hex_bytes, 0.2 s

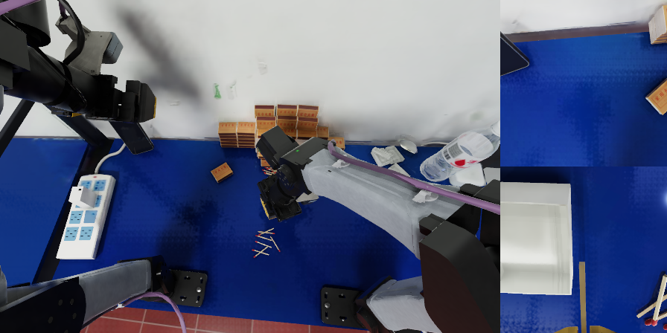R 16 584 173, -30 95 -9, 37 4 -93, 0. L -246 325 286, 7 88 46, 99 0 -13, 93. Camera 628, -5 89 45, 100 5 0

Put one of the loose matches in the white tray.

8307E08327DB8067F1FFF800800800800800800001
